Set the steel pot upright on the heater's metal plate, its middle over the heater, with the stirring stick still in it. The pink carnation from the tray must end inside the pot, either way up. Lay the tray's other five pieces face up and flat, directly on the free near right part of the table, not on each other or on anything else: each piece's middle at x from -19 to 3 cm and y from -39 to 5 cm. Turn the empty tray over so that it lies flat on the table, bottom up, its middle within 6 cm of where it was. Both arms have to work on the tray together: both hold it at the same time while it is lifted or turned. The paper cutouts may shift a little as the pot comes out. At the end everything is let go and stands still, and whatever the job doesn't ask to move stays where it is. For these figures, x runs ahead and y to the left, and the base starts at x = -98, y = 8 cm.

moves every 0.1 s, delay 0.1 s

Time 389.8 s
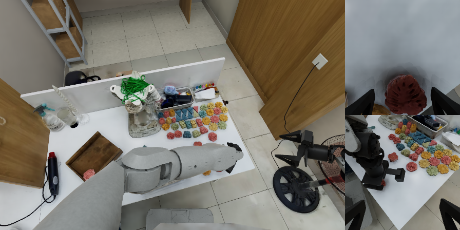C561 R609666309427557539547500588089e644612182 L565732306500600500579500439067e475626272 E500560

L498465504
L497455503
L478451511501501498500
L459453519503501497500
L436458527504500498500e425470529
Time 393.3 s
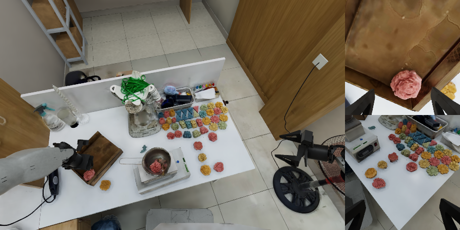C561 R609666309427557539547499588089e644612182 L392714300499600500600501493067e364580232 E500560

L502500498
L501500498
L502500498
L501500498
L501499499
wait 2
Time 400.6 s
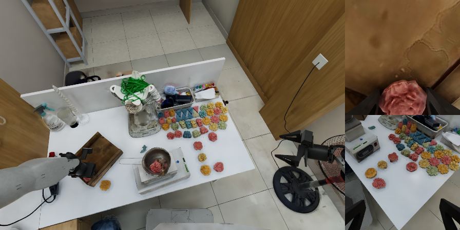C561 R609666309427557539547499588089e644612182 L393727293501600500600499493055e367586232 E500560

L499463512
L500453511
L516446519503505499500
L529444527505509499500
L546448535508513498500
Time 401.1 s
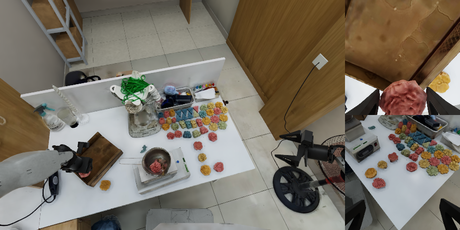C561 R609666309427557539547499588089e644612182 L396709297500600500599500490055e363578229 E500560

L557453539509515497500
L558456538508515498500
L559456538508515498500
L562458538509516497500
L564461536509516497500
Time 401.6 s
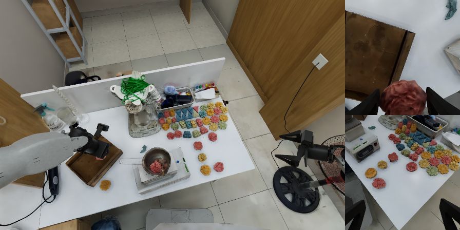C561 R609666309427557539547499588089e644612182 L419691311505599510595499468055e363576233 E500560

L569470531506513498500
L574477527503509498500
L579485522502507498500
L583490518501507498500
L582493516500507499500
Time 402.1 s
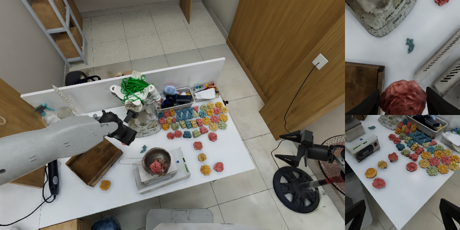C561 R609666309427557539547499588089e644612182 L454680325509598518586501450055e373586249 E500560

L583494516500507499500e543520551
L584495519501507499500e548516554
L587493521502507499500e554514554
L590500518501506499500e562518552
L594508513500505500500e570519550
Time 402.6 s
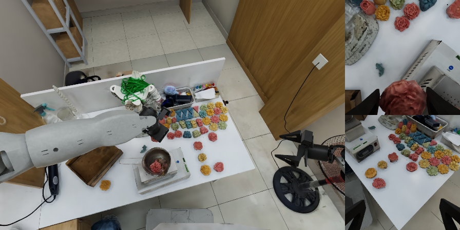C561 R609666309427557539547499588089e644612182 L487681329512598515581499441055e391596268 E500560

L594522504498504502500e578522547
L596533498496502503500e587524543
L598541494495502504500e595525539
L602547492494501505500e605526534
L606553489494501506500e615527528
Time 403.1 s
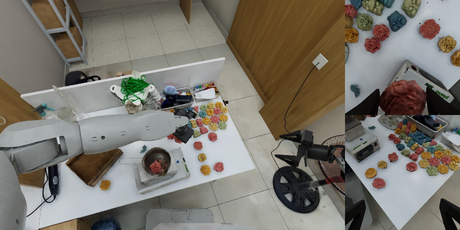C561 R609666309427557539547499588089e644612182 L513691330510599511579499439055e414604281 E500560

L612558486493501506500e625529520
L616563484493501507500e636530511
L620568481492500507500e647531500
L612576479493500506500e646532489
L605582479493500506500e647532477
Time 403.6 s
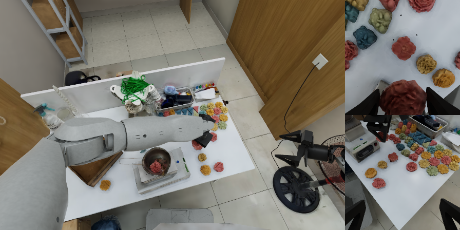C561 R609666309427557539547499588089e644612182 L535705329505600506579500439055e440611287 E500560

L590582481494501504500e636530470
L575582483496501504500e626528463
L560572484497501503500e609524462
L547562484497501503500e592520463
L535547486498500502500e572515468
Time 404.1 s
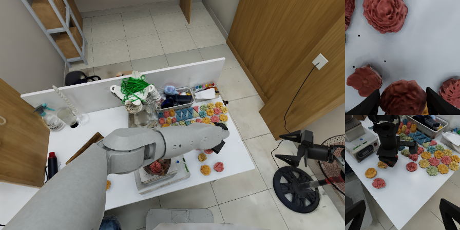C561 R609666309427557539547499588089e644612182 L553725326502600502579499439055e466619282 E500560

L524532487e552510474
L515515490e529505484
L508502495
L501497503
L498496505
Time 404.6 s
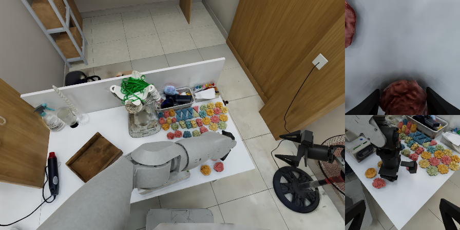C561 R609666309427557539547499588089e644612182 L561736321501600500578500438055e483623274 E500560

L499496504
L500496503
L499496503
L500496503
L499497502
L500498501
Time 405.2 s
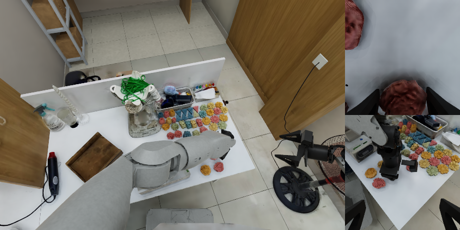C561 R609666309427557539547499588089e644612182 L561736323500600500579500438055e483623274 E500560

hold
hold
L501498499
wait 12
L500499500500500500518
L500499500500500500518
L500498500500500500513
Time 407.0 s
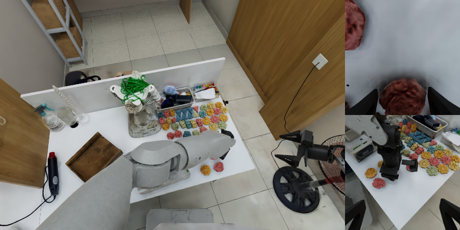C561 R609666309427557539547499588089e644612182 L561736323500600500579500439065e483623274 E500560

hold
hold
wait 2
L500492501
L500486503
L500479505
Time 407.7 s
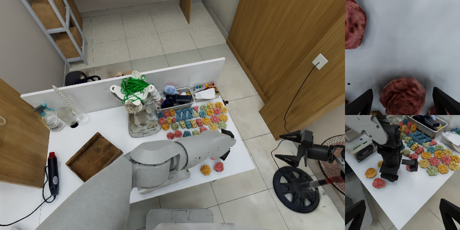C561 R609666309427557539547499588089e644612182 L561735323500600500579500439072e482623275 E500560

L499475507
L497462506
L494452506
L473449508502501498495
L451452511504501497495e423480523
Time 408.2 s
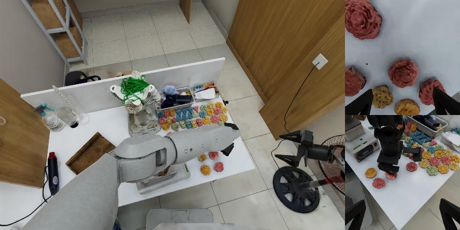C561 R609666309427557539547499588089e644612182 L561720324500600500579500439072e473622278 E500560

L429454513505500497490e406472524
L417450516507499496490e397464521
L409443519508499496490e390457516
L403437516508499495490e385449510
L397433515509499494490e381442503
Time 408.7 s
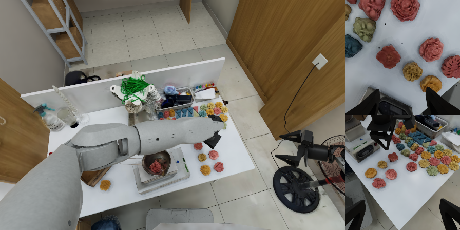C561 R609666309427557539547499588089e644612182 L541703328505600505578499438053e444614285 E500560

L388430514509499494490e376437494
L378432511509499494490e372434482
L369432507509498493493e368432468
L360440499507497495500e368433454
L350448492506497496500e369434440
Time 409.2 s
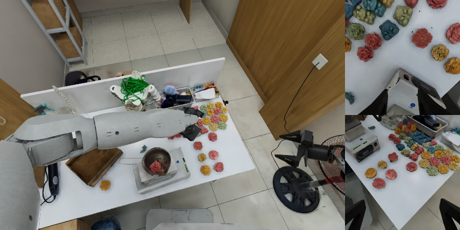C561 R609666309427557539547499588089e644612182 L517690332510599511579499438036e417603284 E500560

L341456485505496497500e370434427
L333463478504495497500e373434415
L326469473504495498500e377433405
R500497500 L320475468503494499500e383433396
R501496501e501501500 L317486462502488499500e391438389
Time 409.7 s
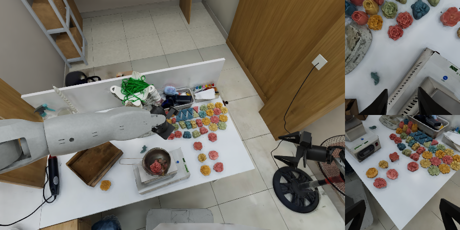C561 R608668309427557538547500588089e643612182 L488684331512598515580499440036e394593274 E500560

R501498500e501504499 L315496455501482500500e399442385
L318508449501470500500e411449385
R500504499 L322517444500458500500e422453388
R499502499e501504499 L327526440499449501500e433457394
R501497501e501505499 L333535437499441501500e444461404
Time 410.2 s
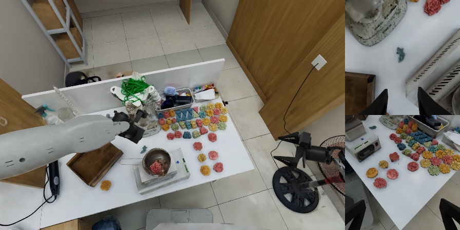C560 R609670311427557538547500588089e644614184 L456687328511598518589498454036e375587256 E500560

L341540436498436502500e455465415
R499504499 L350543437498434503500e465469428
R499503499 L362544438497435504500e475476441
L379543445496441505500e484484456
L403540453497449504500e491493470
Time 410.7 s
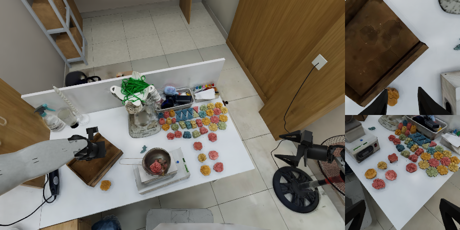C561 R609667310427556539547499588089e643612182 L411698308499598519597496525036e362576231 E500560

L425537461498457502500
L448530470498470501500
L462523479499477501500
L474515490500484501500
L480514488500487500500e504520477
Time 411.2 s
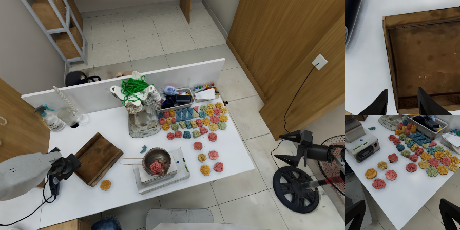C561 R609667310427556539547499588089e643612182 L382709296487598513567499574036e360575222 E500560

L485517481498490500500e503518480
L486516479497491501500e503515483
L488514481497493501500e502511487
L492510487498496500500e501508491
L497509489
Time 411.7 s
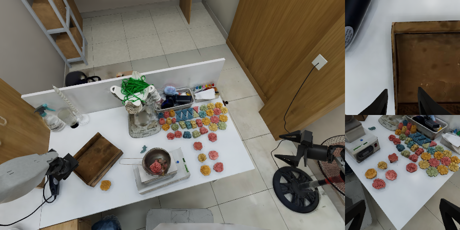C561 R609667309427556539547499588089e643612182 L379711295486598512560499580036e361579218 E500560

L500507492
L501504498
L500503499
L500503499
L499502499
L500502499
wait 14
L500509499
L499517497
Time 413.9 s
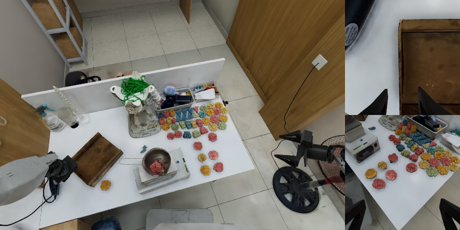C561 R609667310427556539547499588089e643612182 L378713293486598510559500581036e362580217 E500560

L499524496
L500527495
L500526499e512529493
L499525501e513530491
L499525498e513530491
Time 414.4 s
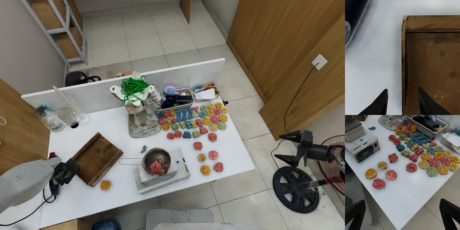C561 R609667310427556539547499588089e643612182 L377721293486598511559499581036e365587217 E500560

L501528490
L503519489
L501507498
L500501502500499500465
L498499503501499501465
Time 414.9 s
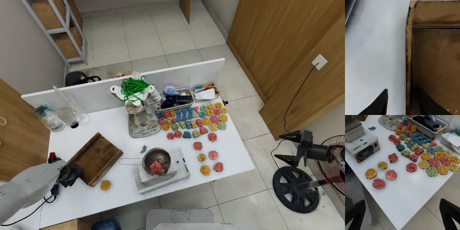C561 R609667310427556539547499588089e643612182 L377729290487599509559500581029e369595215 E500560

L499500503501500501480
L499501502
L498501501
hold
hold
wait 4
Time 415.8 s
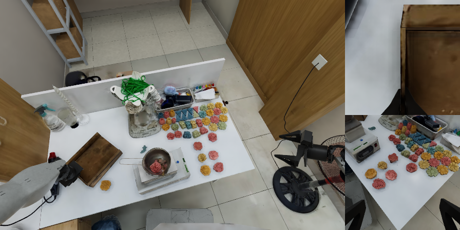C561 R609667310427556539547499588089e643612182 L377729291486599510558500581004e368594215 E500560

hold
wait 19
R492500501499499500482 L500494501
R484499502498499501482 L500486502
R468497503496498503491 L499473504
R456494505495497505500 L498465506e489482490
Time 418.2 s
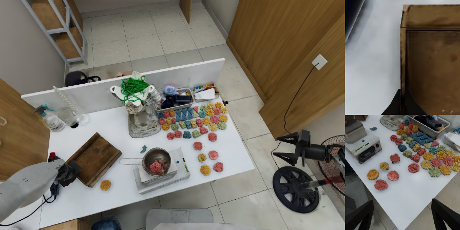C561 R607667309427557538547501588070e643612183 L376727291485598509559501581004e367593215 E500560

R441490508494497507500 L498462505e489480488
R431488510493497508500 L500464499
R425487511492496509500 L500464493500505500497
R426485512493496509500 L496460498503507501497
R428484514493496509500 L492449506507510503497
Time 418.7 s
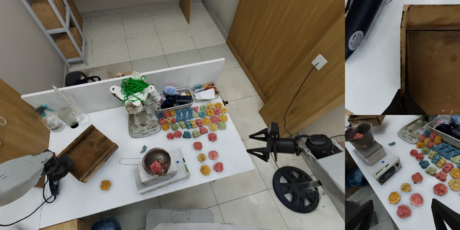C561 R574663311419553524540521589070e637621192 L376706293485598512561499579004e361578212 E500560

R426484513493496509500 L490441511509512504497e484439500
R426485513493497509500 L491437512509514504497
R425484512493497509500 L491437508509515504497e490423508
R424485512492496509500 L497435507509516504497e494420511
R424485512492496509500 L502430511511517505497e499417511
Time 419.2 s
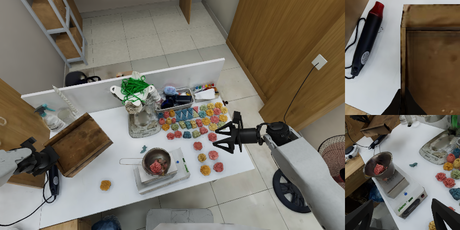C561 R538658315411544511530539587070e622633206 L373682298485595527573493567004e355552213 E500560

R425486513492497509500 L514434517516519506497e502429508
R425486512492497510500 L523441520520520506497e503443505
R424486511491496510500 L535456520523520505497e503468501
R424486511491496509500e451513534 L540474517521517504497
R425486512492497509500e452509533 L546489516519514503497
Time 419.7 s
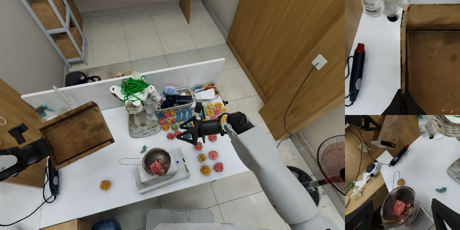C561 R502652319405531498517557581070e598643221 L380657306488581557590486540004e355530215 E500560

R428486511492496509500 L549493514519513502497
R439488510493497507500 L549496511517512501497
R447489507494498506500 L543495510515511501497
R462492504496498505500 L530497508511507501497
R474497503497499503500e489499514 L521498506507504500497
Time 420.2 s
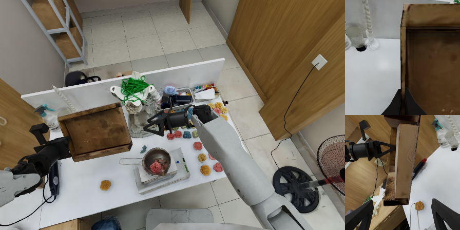C561 R472646323402519491506568573070e578645233 L400653313498561579598483515004e354539214 E500560

R489500502e501499510 L511500503504502500497
R499501502 L506500502
R503502503 L503500501
R501503501 L502500501
R500502500 L502500501
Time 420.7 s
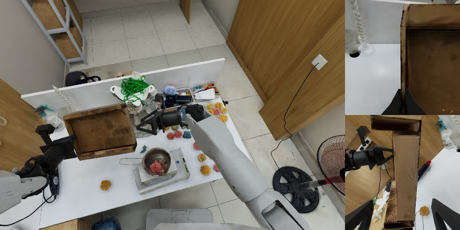C561 R467646323402517489505570571070e575644235 L404653314500557582598483511004e354543213 E500560

L502500501
L502501500
hold
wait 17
R490504500
R480506500
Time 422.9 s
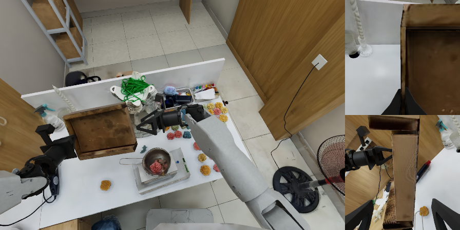C561 R467646323402517490505570572070e575644236 L404653314500557582598483511004e354543213 E500560

R469507498
R460506496e481499510
R466504497e486499511
R477502499
R491500504
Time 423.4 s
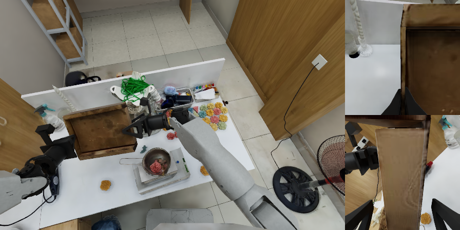C561 R454650321402518489505570572070e569644238 L404653314500557582598483511004e354543213 E500560

R496501501
R499501500500500500460
R499500500500500500460
R499500500500500500460
R499501500500500500465
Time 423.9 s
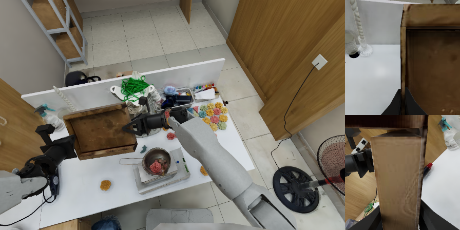C561 R452650322402517489505570572035e567644239 L404653314500557582598483511004e354543213 E500560

R499502500500500500468
R499501500500500500468
R500501501500500500468
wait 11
R500500500502499500490 L500500500502499500497
R500499500505499501490 L500499500504499500497
R500496501509498501490 L500497499508498501497
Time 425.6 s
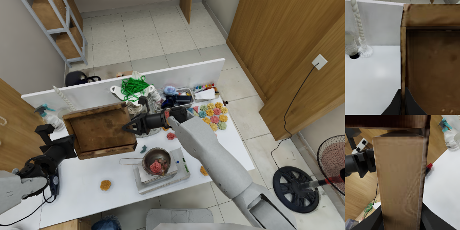C561 R452649323402517489504568573033e568643240 L403652314500555583598483512004e354543213 E500560

R501495500512498501490 L502497497511498501497
R501493500515497501490 L503496497515497500497
R501491500518497502490e519496514 L503495496517497501497
R501490501519496502490e518496515 L503495496519497501497
R502490502520496501490 L504495497519497501497
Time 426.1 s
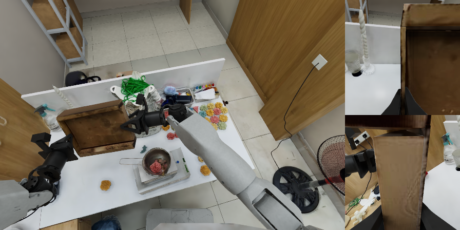C561 R451645323402516489499552586033e572642243 L403648313494536593598484512004e354548211 E500560

R502492502517497500490 L503497497516497500497
R501494501513498501490 L502499497513498500497
R501496500509499501490 L502500498508499501497
R501499500506499500490 L502501498505500500497
R501500500503500500490 L502501499503500500527
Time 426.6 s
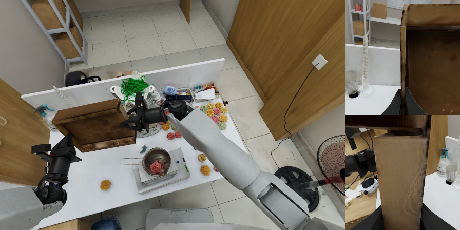C561 R452640323402517489494528596033e576640248 L404645312490511599598483512004e356559208 E500560

L501502499502500500527
L500503499500500500521
R500500497 L497504499
R500500497 L497504499
R500500498 L498504499
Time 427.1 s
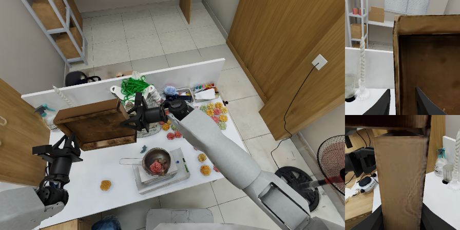C561 R452641324402518490495526597033e577640248 L405644313491508599598483510030e356560208 E500560

L498504499
L500502492
L500496490
L501501487
Re500494499 L502502483498503508534
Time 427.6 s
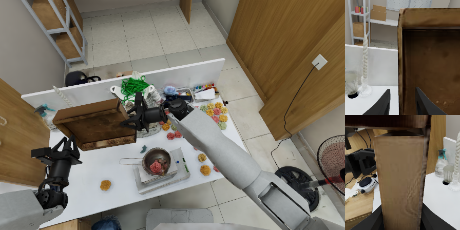C561 R452640324402517490495525597033e577640248 L405644310490509599598483511030e356558208 E500560

L502505474495506517534e498481500
R501499501503499500490 L502503470491509528521
R500500500507499500490 L499489480491511535500
R499501500512498501490 L504480487493514538500
R499499502516497501490 L503488479490514539500
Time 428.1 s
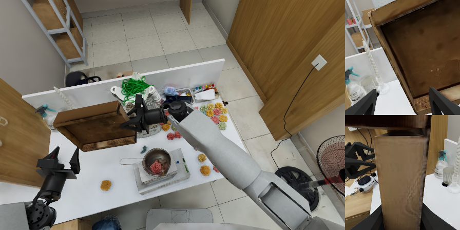C560 R452643325402517490493519598033e578642251 L407647301499518598597524497063e355551211 E500560

R499499502522496502490 L506488478489515544528e500462493
R499499503526496502490 L510480481490518550528e501457494
R499500502527496502490 L511475482489519556516e502454496
R499500502528496502490 L512474482489519557500e503455497
R499499502528496503490 L513477484490517549500e503465497
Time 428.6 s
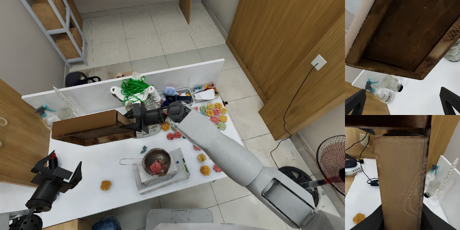C560 R449649323402518489485478596033e580645253 L409651291503534594568568473089e354543210 E500560

R499498501528496503490 L514480485490515543500e503472497
R499498500527495503490 L511483491494510531500e502482497
R499498499527495503490 L507486497497506519500
R499498501527496503490 L503493500499502507500
R499499500527496503490 L501497500
